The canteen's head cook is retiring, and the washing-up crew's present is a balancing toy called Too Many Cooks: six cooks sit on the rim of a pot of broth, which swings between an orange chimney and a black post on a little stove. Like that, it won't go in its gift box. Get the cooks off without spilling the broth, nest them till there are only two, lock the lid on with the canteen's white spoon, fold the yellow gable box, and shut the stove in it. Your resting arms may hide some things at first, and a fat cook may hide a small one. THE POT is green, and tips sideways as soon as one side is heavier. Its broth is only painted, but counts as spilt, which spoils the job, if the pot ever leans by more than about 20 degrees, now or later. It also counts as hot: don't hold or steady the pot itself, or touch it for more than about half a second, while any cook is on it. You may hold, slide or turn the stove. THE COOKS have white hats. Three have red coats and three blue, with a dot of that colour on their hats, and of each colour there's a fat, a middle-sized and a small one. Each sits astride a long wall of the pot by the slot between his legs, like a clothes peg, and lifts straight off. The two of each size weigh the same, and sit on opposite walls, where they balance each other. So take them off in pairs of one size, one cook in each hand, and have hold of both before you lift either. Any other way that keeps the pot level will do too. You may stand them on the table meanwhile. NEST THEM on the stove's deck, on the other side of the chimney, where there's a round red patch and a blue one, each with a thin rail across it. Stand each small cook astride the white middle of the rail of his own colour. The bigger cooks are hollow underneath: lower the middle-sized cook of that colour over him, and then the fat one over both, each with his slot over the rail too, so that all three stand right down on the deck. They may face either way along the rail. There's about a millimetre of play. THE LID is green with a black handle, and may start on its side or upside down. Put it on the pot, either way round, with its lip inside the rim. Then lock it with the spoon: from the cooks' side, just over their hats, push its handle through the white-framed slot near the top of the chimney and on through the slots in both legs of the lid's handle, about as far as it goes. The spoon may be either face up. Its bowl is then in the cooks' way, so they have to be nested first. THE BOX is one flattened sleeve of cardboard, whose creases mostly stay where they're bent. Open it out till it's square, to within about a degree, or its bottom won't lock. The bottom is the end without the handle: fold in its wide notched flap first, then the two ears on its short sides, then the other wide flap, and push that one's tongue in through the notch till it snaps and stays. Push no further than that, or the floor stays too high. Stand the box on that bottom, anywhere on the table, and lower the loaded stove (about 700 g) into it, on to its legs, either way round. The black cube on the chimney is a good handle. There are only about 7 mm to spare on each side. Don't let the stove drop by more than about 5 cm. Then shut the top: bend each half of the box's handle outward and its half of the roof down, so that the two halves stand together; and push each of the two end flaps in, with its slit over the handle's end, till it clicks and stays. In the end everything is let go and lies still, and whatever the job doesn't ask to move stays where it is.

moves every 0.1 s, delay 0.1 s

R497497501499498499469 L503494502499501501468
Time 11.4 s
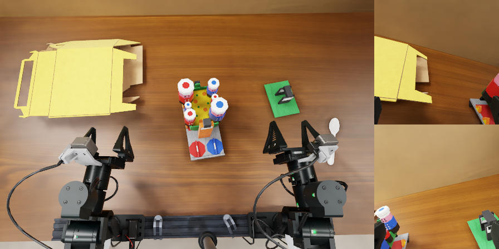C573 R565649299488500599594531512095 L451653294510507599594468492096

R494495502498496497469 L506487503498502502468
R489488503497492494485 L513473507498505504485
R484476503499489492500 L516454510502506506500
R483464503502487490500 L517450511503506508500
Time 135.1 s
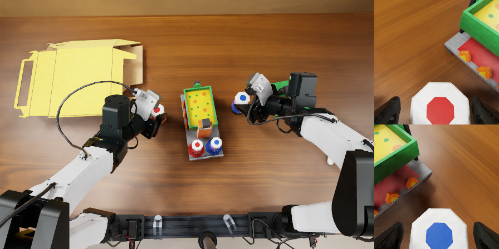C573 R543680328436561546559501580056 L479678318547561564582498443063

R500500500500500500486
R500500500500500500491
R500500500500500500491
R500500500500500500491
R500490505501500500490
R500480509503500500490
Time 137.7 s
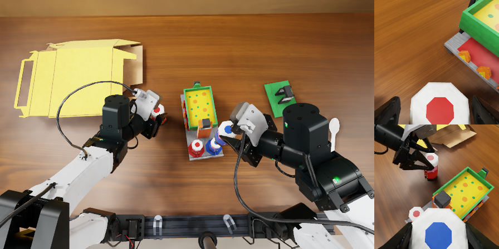C573 R524643291433559546556499583044 L479678318547561564582498442063

R498516503495502498490
R499516504496502498490
R498516505497502498490
R498517505497501498490
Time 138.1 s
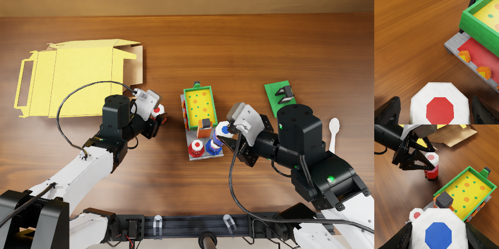C573 R523645291434560546557500582044 L479678318547561564582498442063

R498518505497501498490
R498516505497501498490
R499514503497501498490
R500512502497501499490
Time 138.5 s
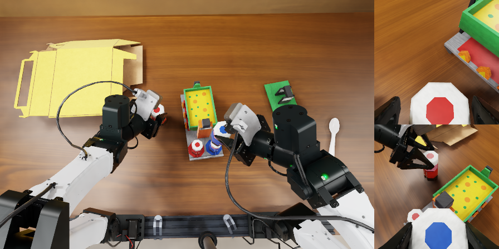C573 R522648292434560545557500582044 L479678318547561564582498442063

R500510502
R500509502
R500508502
R500508502
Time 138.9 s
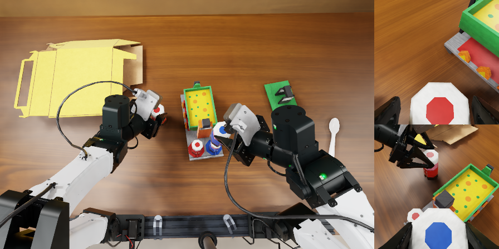C573 R522648292434560545557500582044 L479678318547561564582498442063

R500507502
R501505502
R501502501
hold
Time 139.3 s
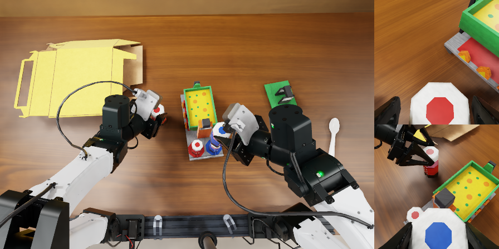C573 R522650292435562544557501582044 L479678318547561564582498442063

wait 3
R501501500
R500504499
R500506499501501500490
R500507498
R499506497500502500490
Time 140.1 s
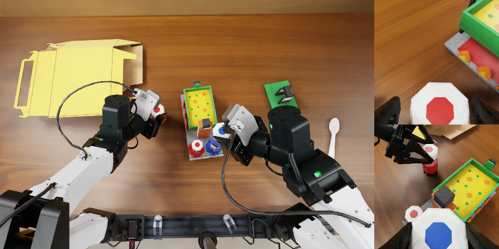C573 R522652292435562545558501582044 L479678318547561564582498442063

R498503497
R498499497
R499496498
R498495498
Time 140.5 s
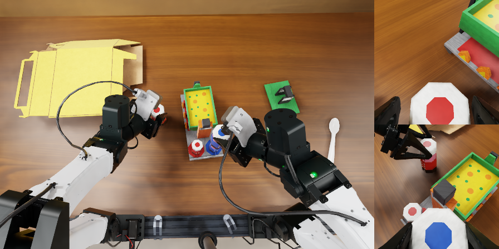C573 R522655292437563545559502581044 L479678318547561564582498442063

R498495498
R498495498
R499495498
R499497498
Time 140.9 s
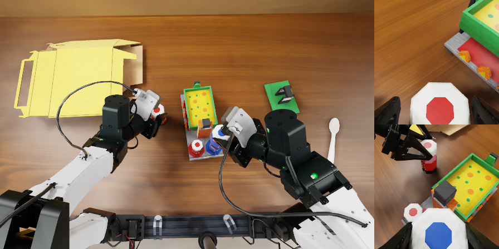C573 R522654292436562546559501581044 L479678318547561564582498442063

R499498499
hold
hold
hold
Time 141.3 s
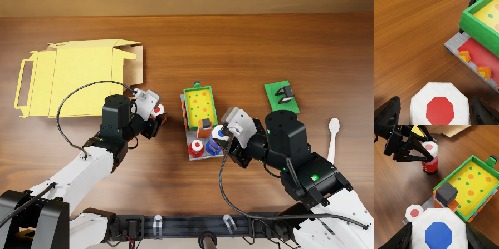C573 R522654292436562546559501581044 L479678318547561564582498442063

R500501500
hold
R500503500
R500505500
R500507499
R500509499
R500508499
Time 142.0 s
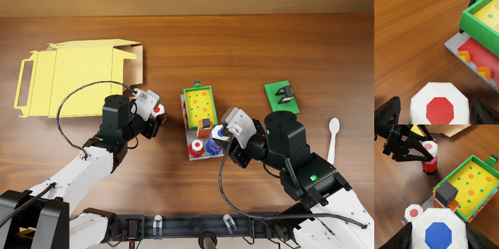C573 R522655292436561546559501581044 L479678318547561564582498442063

R500508499
R500508499
R500509499
R501509499
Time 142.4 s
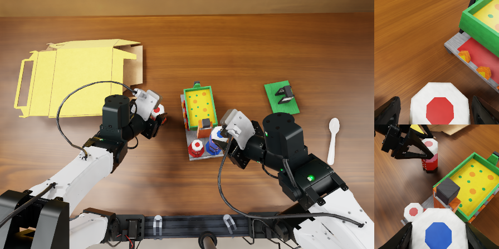C573 R521657291436561546559501581044 L479678318547561564582498442063

R501509500
R501509500
R500509500
R501510499498500499490
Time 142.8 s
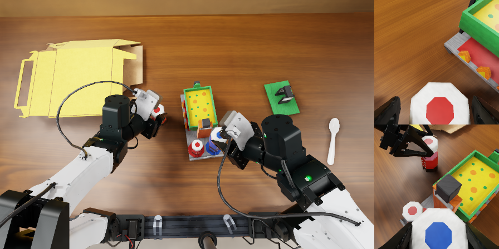C573 R521659291436561546559501581044 L479678318547561564582498442063

R501510500
R501511500
R501514500
R501513500
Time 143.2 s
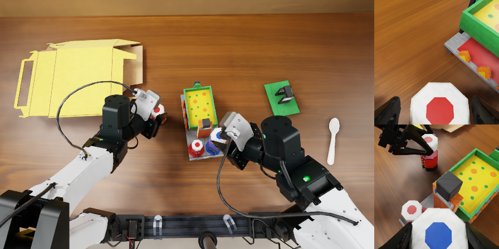C573 R522660291436561546559501581044 L479678318547561564582498442063

R501513500497500499490
R500513500
R501513500
R501514499
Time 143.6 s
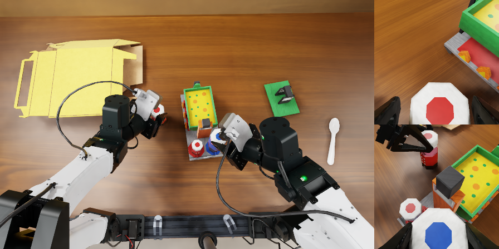C573 R522663291436561546559501581044 L479678318547561564582498442063

R501514499
R501513499
R501514499
R501514500
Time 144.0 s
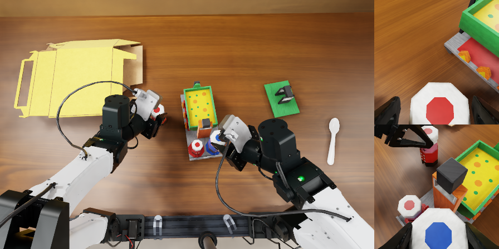C573 R522665291436561546559501581044 L479678318547561564582498442063

R501513500
R501514499
R501514499
R501513499
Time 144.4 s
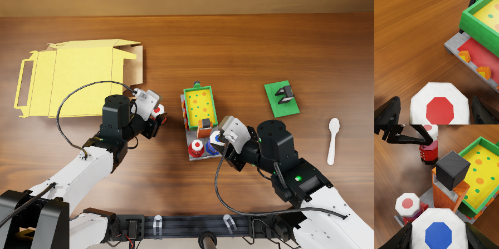C573 R522667291436561546559501581044 L479678318547561564582498442063

R501514499
R501513499
R501514499498500500490
R501515499
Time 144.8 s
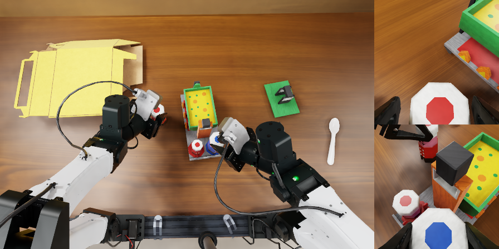C573 R521670292436561547559501581044 L479678318547561564582498442063

R501512498
R501510498
R501507499
R501506499
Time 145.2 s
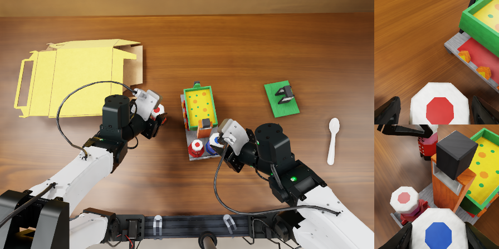C573 R522671291436561547559501581044 L479678318547561564582498442063

R501506499
R501506499
R501505499
R500503499
R500502499
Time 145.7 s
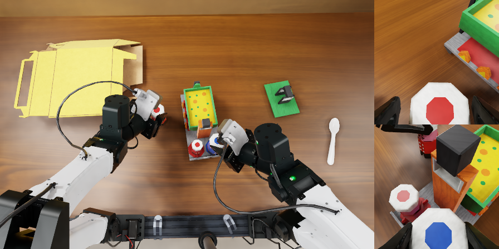C573 R522672291436562546559501581044 L479678318547561564582498442063

hold
hold
hold
hold
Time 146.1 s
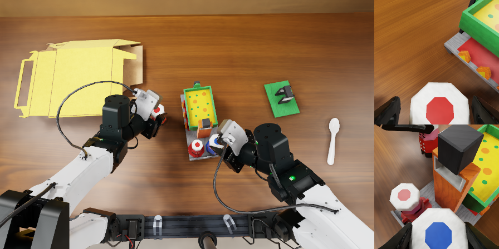C573 R522673291436562545559502581044 L479678318547561564582498442063

hold
R499500501
R499501503
R499500503
R500500503
R500500502
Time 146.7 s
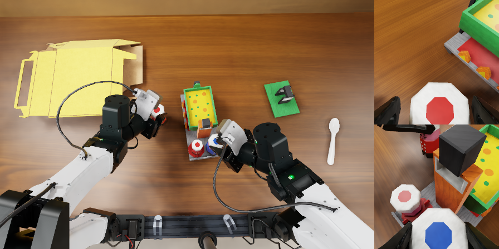C573 R521673291435562545558502581044 L479678318547561564582498442063

hold
R501500502
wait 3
L501500499
L502500499
L502500499
